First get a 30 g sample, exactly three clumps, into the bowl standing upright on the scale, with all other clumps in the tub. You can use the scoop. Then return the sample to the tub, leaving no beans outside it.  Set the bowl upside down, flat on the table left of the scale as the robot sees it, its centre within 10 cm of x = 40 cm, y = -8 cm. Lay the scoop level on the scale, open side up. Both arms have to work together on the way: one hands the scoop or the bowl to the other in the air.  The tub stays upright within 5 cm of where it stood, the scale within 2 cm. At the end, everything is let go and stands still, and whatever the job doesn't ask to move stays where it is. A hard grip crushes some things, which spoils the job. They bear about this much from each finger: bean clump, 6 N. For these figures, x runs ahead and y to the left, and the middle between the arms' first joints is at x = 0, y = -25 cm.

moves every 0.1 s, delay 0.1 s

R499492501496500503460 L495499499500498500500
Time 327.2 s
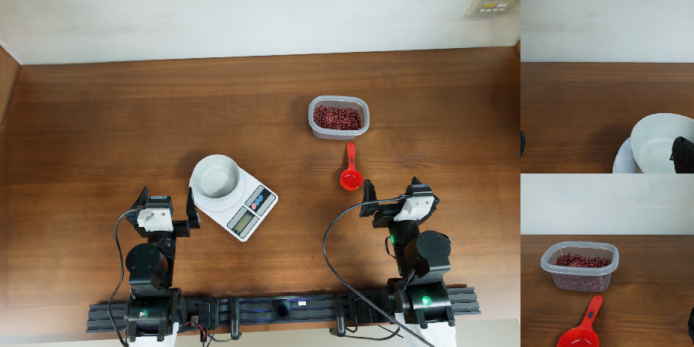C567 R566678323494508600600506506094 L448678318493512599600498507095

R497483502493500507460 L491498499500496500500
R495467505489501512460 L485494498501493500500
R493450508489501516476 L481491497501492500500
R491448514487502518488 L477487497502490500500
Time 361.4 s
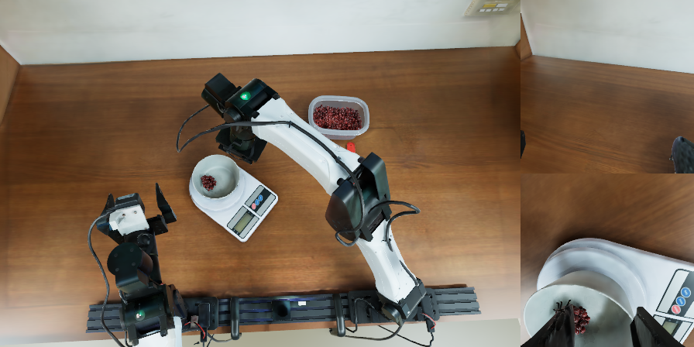C567 R484692346486598511588518457029 L431673316468512594595498533095

R528486518505481500500
R531487519505479499500
R533488520505477498500
R527488515504481499500
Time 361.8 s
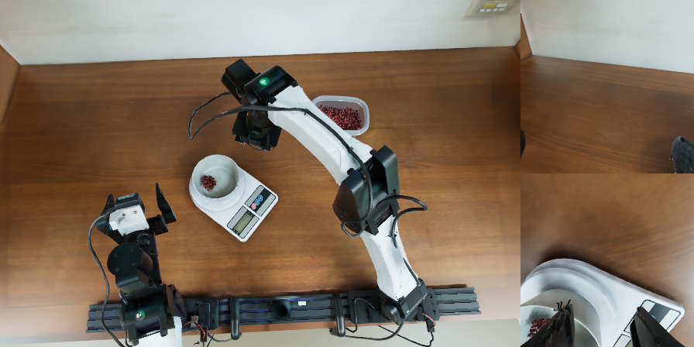C567 R491691352486598511594517472029 L431673316468512594595498533095

R530488519506480499500
R531487521507478499500
R527488518506481500500
R531488521507480499500
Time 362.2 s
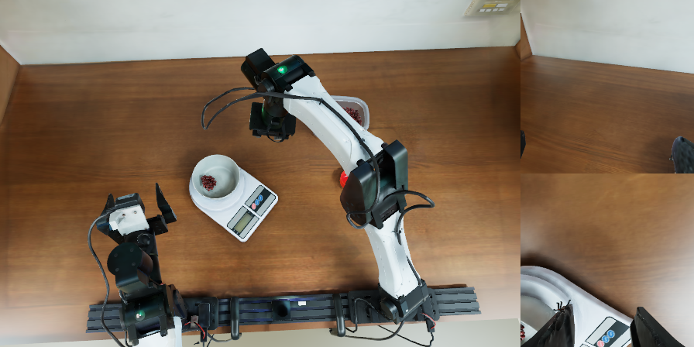C567 R500691357486598511598515490029 L431673316468512594595498533095

R533488522508478499500
R527488518507481499500
R530488521508480498500
R532488523509478498500
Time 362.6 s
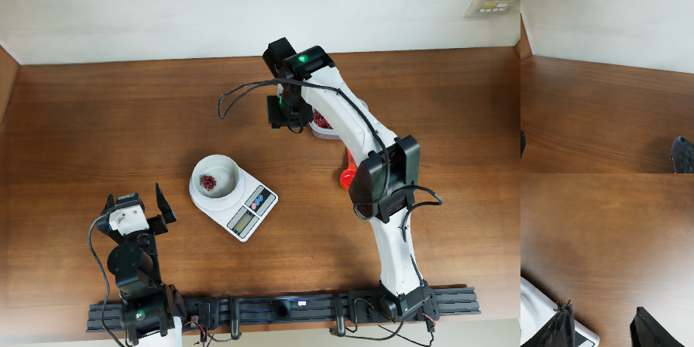C567 R510691363486598512599513510029 L431673316468512594595498533095

R526488519508482499500
R529489523509481498500
R531489525511478497500
R526489522510481497500
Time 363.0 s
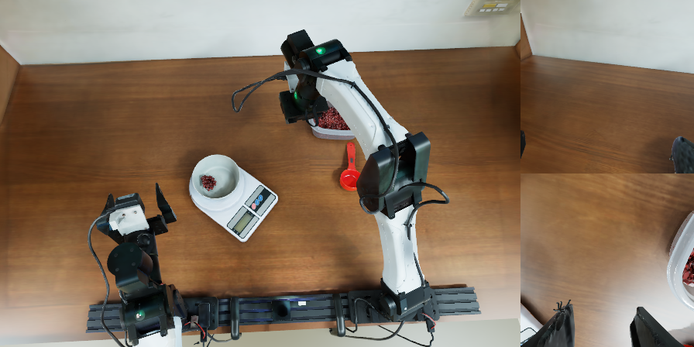C567 R517691368486598515596510526029 L431673316468512594595498533095

R532490523510480495500
R534491525511479494500
R529491523510482495500
R531493522509482493500
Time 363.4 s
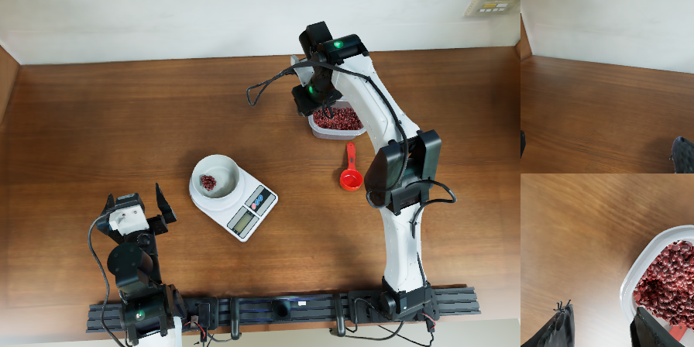C567 R525691374485597520590505544029 L431673316468512594595498533095

R530495522509482493500
R527497521509483493500
R526504517506484492500
R521509513504484491500
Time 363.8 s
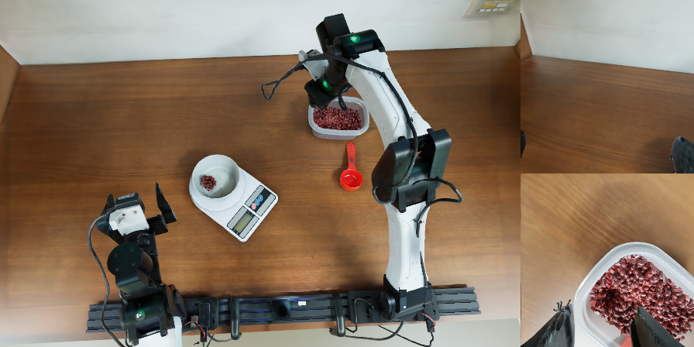C567 R532689379485596525582498558029 L431673316468512594595498533095

R518513511502485492500
R516516510501487492500
R514514508500492494500
R513512508500493495500
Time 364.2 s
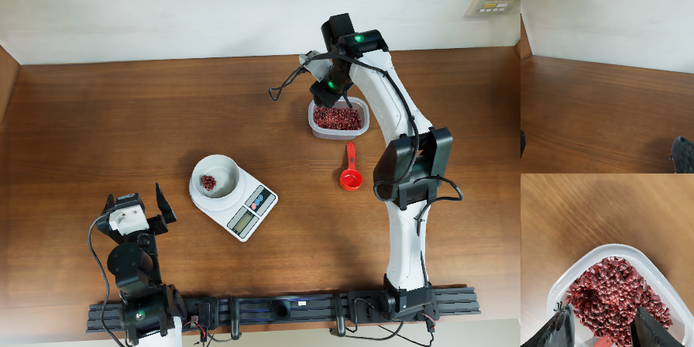C567 R536691381487596525572492569029 L431673316468512594595498533095

R512511507500494495500
R512512507500494495500
R512513507500494495500
R512513507500494495500
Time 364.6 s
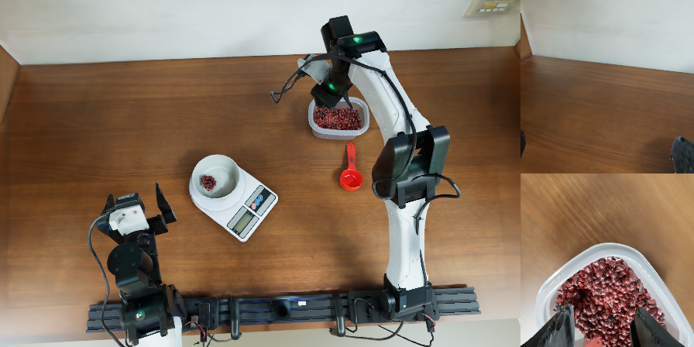C567 R537694381488596524567490573029 L431673316468512594595498533095

R511511507500496496500
R510508506500498497500
R510506506
R510505506
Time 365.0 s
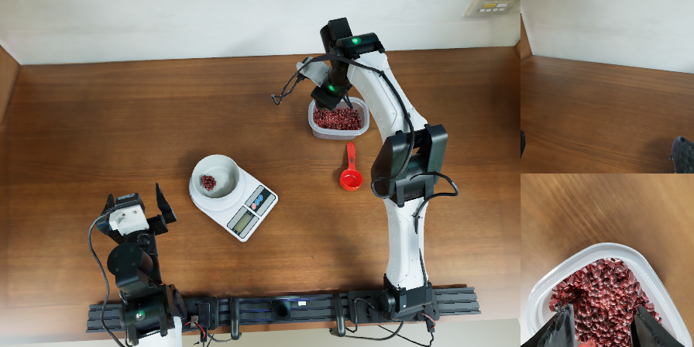C567 R537696382489597523563489576029 L431673316468512594595498533095

R510504506
R509504506
R509504506
R509504506
R509504506
R509505506
R508505505
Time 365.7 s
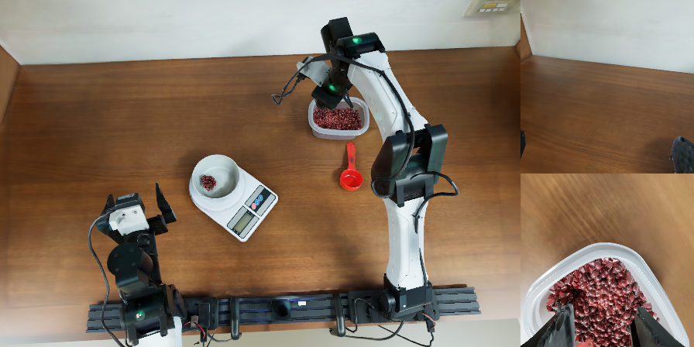C567 R538696382490597523563488576029 L431673316468512594595498533095

R505503503
R502501502
R502500502
R502501502
R502501502
R502501502
R502501502
R502501502
R502501502
R502501502
R502501502
R502501502
R502501502
R502501501
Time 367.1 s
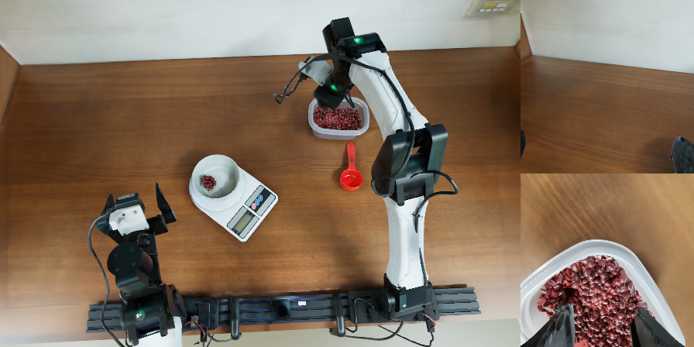C567 R539697383490597524563488576029 L431673316468512594595498533095

R502501501
hold
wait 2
R500509499498500500500
R500517497496500499500
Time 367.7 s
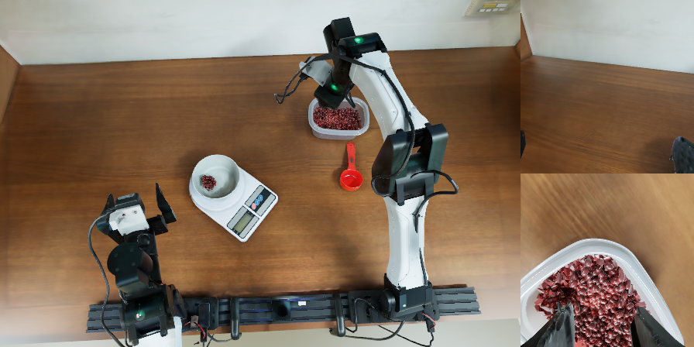C567 R539697383491597524563487576029 L431673316468512594595498533095

R499519497495500499500
R500521497495500499500
R499519498496500499500
R499516498
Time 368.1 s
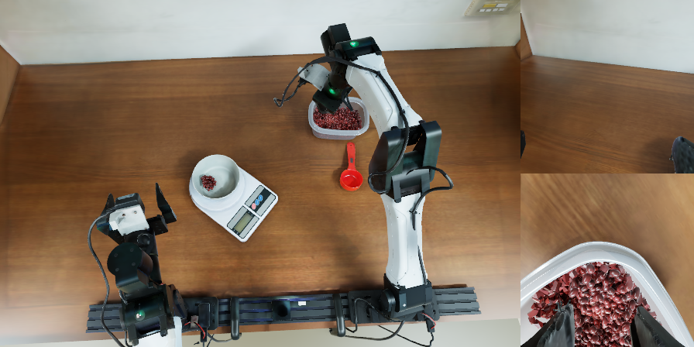C567 R540704383492598519563490577029 L431673316468512594595498533095

R499514499498500500500
R499513496497500500500
R500518494496500499500
R499520494496500499500
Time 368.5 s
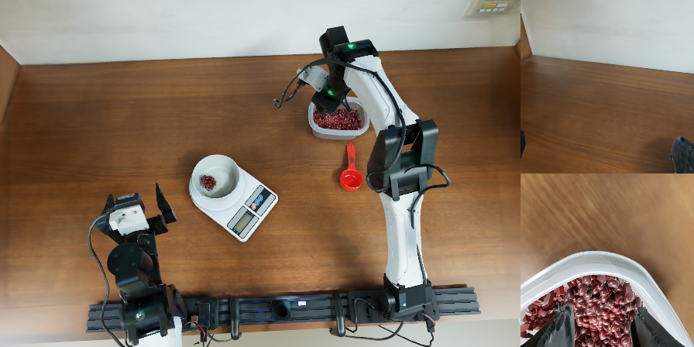C567 R539705384492598520563490577029 L431673316468512594595498533095

R500522493495500499500
R500521492495500499500
R500519492495501500500
R500516492496503500500
